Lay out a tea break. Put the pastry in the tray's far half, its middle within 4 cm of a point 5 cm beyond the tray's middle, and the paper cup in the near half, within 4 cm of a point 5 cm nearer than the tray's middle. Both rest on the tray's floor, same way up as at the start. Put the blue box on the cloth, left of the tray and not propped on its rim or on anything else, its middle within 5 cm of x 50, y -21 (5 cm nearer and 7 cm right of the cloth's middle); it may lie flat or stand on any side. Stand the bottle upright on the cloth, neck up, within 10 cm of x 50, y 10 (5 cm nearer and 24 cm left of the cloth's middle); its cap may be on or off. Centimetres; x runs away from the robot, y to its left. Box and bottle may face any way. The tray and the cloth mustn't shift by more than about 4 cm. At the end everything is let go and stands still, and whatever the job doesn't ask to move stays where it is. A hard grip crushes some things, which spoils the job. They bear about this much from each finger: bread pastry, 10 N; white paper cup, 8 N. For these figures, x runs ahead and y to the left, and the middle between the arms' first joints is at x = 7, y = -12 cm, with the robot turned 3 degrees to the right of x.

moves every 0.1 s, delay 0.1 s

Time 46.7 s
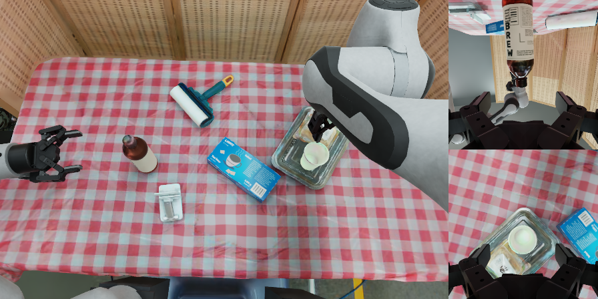C569 R570663321505597476403499478085e558552226 L412675318599498514486498599085e396578267

L499504496498503501500
L498504498
L499504499
L499503500
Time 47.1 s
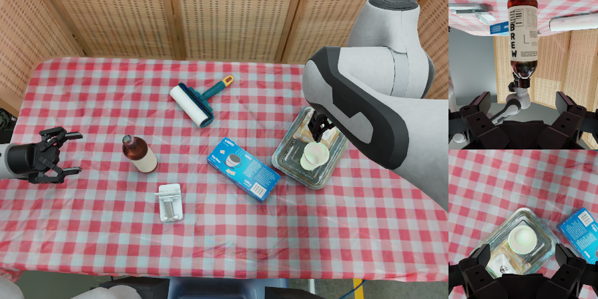C569 R570663321505597476403499478085e558552226 L411675317599500512488500599085e396578267

L500503500
L500502500
L501501500
hold
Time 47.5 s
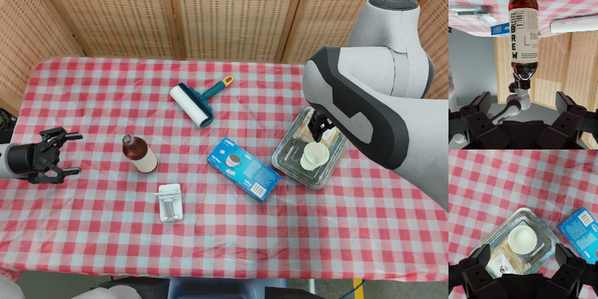C569 R570663321505597476403499478085e558552226 L411676317599500511489500599085e396578268

hold
hold
hold
hold
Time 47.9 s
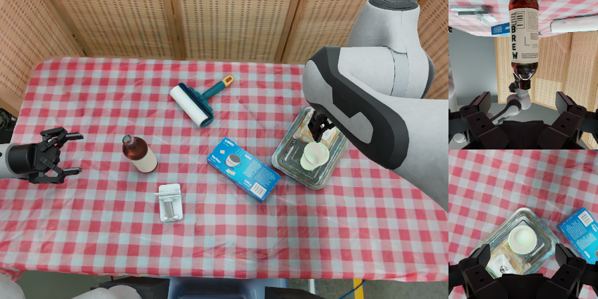C569 R570663321505597476403499478085e558552226 L411676317599500511489501599085e396578268

hold
hold
hold
hold
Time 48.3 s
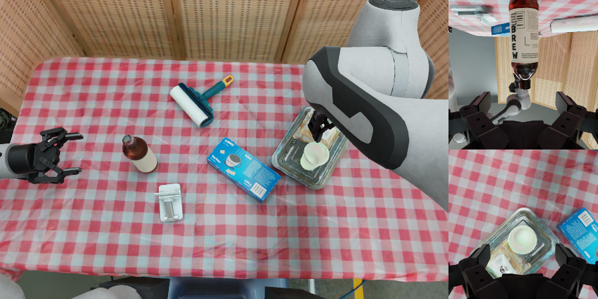C569 R570663321505597476403499478085e558552226 L411676317599500511489501599085e396578268

hold
hold
hold
hold
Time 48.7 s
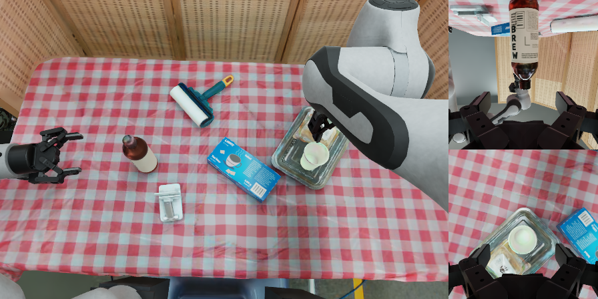C569 R570663321505597476403499478085e558552226 L411676317599500511489500599085e396578268

done
